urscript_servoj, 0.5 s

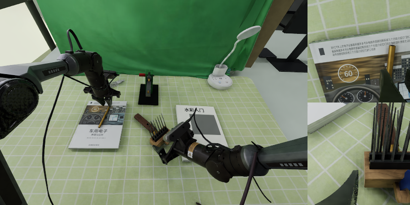R joints 49 101 -27 8 -34 -5, 262 -22 38, 58 56 -59, 70 -71 1, 99. L joints -10 115 -89 2 63 -2, 416 234 61, 8 -2 -100, -14 -99 0, 24. Camera 13 38 515, 67 -2 -74, 1 -100 4
servoj([0.8607, 1.7642, -0.4749, 0.1369, -0.5904, -0.0821]) # right
rq_move(1) # right
servoj([-0.1674, 2.0087, -1.5571, 0.0348, 1.0976, -0.0344]) # left
rq_move(193) # left

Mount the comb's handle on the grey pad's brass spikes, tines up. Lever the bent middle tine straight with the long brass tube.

servoj([0.8460, 1.8553, -0.5507, 0.1033, -0.6291, -0.0660]) # right
servoj([-0.1697, 2.0500, -1.5253, 0.0456, 1.0292, -0.0457]) # left
